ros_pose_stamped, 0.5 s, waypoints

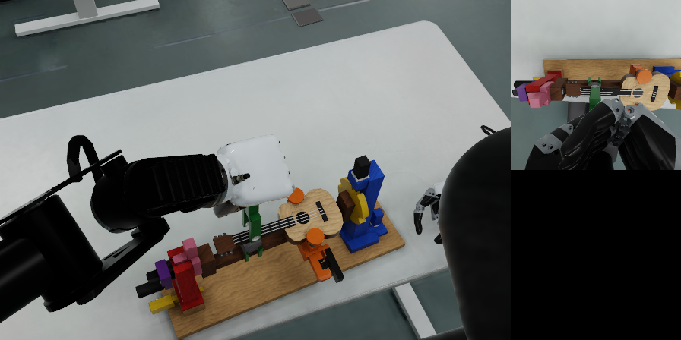R 322 -204 84, -38 91 -14, 81 25 -53, 33, tips -46 122 179, -51 177 197, -52 124 145, -72 130 134, -91 136 124. L 364 75 230, 2 0 -100, 14 -99 0, 14, tips 52 116 185, 55 168 195, 55 125 144, 76 130 135, 96 133 126. Camera -14 172 858, 56 -15 -82, -26 -97 0
right_pose: {position: {x: 0.3219, y: -0.2039, z: 0.0838}, orientation: {x: -0.577, y: -0.486, z: -0.198, w: 0.625}}
right_gripper: {position: 0.0332}
right_thumb: {thumb_x: -0.0463, thumb_y: 0.1216, thumb_z: 0.1790}
right_index: {index_x: -0.0509, index_y: 0.1767, index_z: 0.1966}
right_middle: {middle_x: -0.0524, middle_y: 0.1245, middle_z: 0.1449}
right_ring: {ring_x: -0.0716, ring_y: 0.1301, ring_z: 0.1338}
right_little: {little_x: -0.0909, little_y: 0.1361, little_z: 0.1237}
left_pose: {position: {x: 0.3642, y: 0.0748, z: 0.2302}, orientation: {x: -0.997, y: -0.071, z: -0.012, w: 0.000}}
left_gripper: {position: 0.0138}
left_thumb: {thumb_x: 0.0523, thumb_y: 0.1162, thumb_z: 0.1848}
left_index: {index_x: 0.0549, index_y: 0.1679, index_z: 0.1954}
left_middle: {middle_x: 0.0551, middle_y: 0.1250, middle_z: 0.1440}
left_ring: {ring_x: 0.0759, ring_y: 0.1297, ring_z: 0.1353}
left_little: {little_x: 0.0962, little_y: 0.1333, little_z: 0.1264}

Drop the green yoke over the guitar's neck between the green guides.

right_pose: {position: {x: 0.3513, y: -0.2504, z: 0.0478}, orientation: {x: -0.512, y: -0.718, z: -0.173, w: 0.439}}
right_gripper: {position: 0.0387}
right_thumb: {thumb_x: -0.0462, thumb_y: 0.1222, thumb_z: 0.1788}
right_index: {index_x: -0.0510, index_y: 0.1765, index_z: 0.1966}
left_pose: {position: {x: 0.3642, y: 0.0747, z: 0.2303}, orientation: {x: -0.997, y: -0.070, z: -0.013, w: 0.000}}
left_gripper: {position: 0.0000}
left_thumb: {thumb_x: 0.0523, thumb_y: 0.1160, thumb_z: 0.1848}
left_index: {index_x: 0.0549, index_y: 0.1680, index_z: 0.1955}
